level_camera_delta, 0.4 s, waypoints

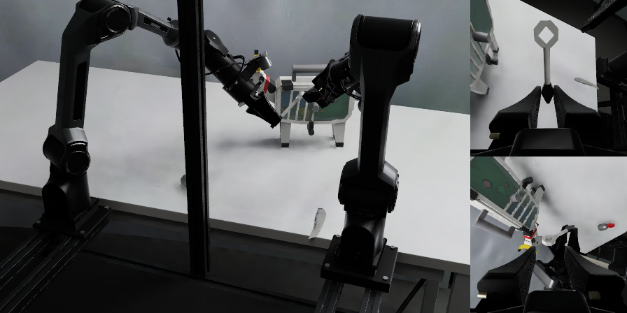R 169 525 1236, -58 59 56, -46 33 -82, 44. L 84 599 1254, 73 64 -22, -4 -28 -96, 19. Camera 740, 0 49 87, 100 0 0

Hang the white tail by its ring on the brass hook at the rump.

R479522525499501503499 L500500500500500500481
